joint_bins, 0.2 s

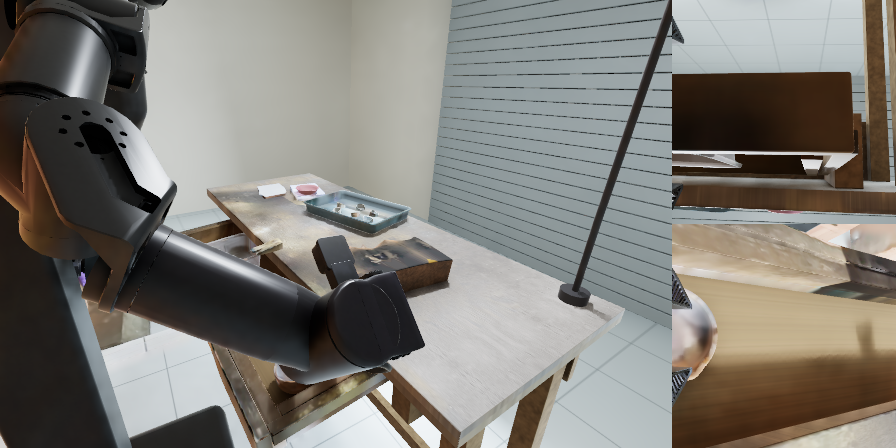R joints 10 -59 7 -68 -13 -34 85, 230 -388 -39, -14 68 -72, 99 9 -11, 39. L joints 56 12 -30 -78 117 -27 -73, -1 200 -91, 98 9 -20, 20 1 98, 86. Camera 60 -835 390, 42 82 -38, 89 -46 0

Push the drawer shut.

128 128 128 128 128 128 128 95 126 129 128 125 127 127 133 211
